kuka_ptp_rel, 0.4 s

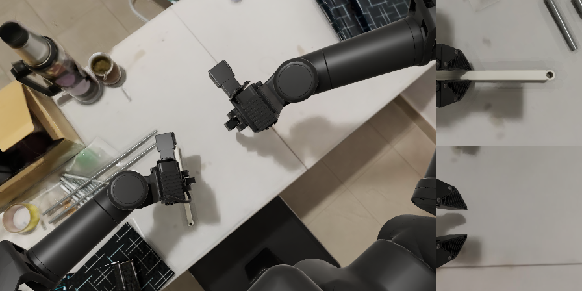R joints -96 -67 120 -125 -141 20 -59, 352 -236 114, 17 -1 -98, 0 -100 1, 36. L joints -74 23 -106 -98 144 33 68, 309 11 35, 0 0 -100, -44 -90 0, 14. Camera 224 -62 872, 13 -10 -99, -62 -78 0

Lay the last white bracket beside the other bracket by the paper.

R: GRIP(36.3)
L: PTP_REL {A1 -5.74, A2 6.22, A3 0.51, A4 -4.94, A5 0.52, A6 10.35, A7 -1.55}
L: GRIP(0.0)
